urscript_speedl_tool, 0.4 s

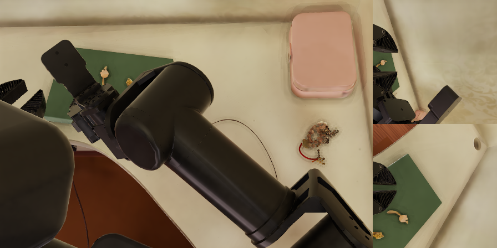R -255 796 369, -43 75 51, 77 0 64, 8. L -308 680 330, 49 30 82, 86 -2 -51, 31. Camera 870, -8 93 37, 100 9 0

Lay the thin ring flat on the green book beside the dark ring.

speedl(in_tool([0.004, 0.002, -0.004, 0.00, 0.00, 0.00]), a=5) # right
rq_move(237) # right
speedl(in_tool([0.000, 0.000, 0.000, 0.00, 0.00, 0.00]), a=5) # left
rq_move(182) # left
